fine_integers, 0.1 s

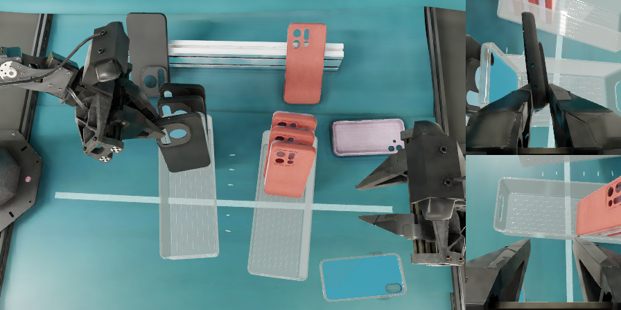R -62 -190 270, -2 65 -76, 100 0 -2, 34. L 54 105 203, -12 -73 -68, -96 -9 27, 10. Camera -158 -31 790, 28 3 -96, 4 -100 -2
-6184,-19008,26996,-18134,-17909,-6467,3372,5399,10495,20262,18432,-14923,5161,1043

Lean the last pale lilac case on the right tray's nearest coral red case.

-5889,-18884,26035,-18339,-18121,-6604,3432,5153,10473,18552,18517,-14911,4826,0
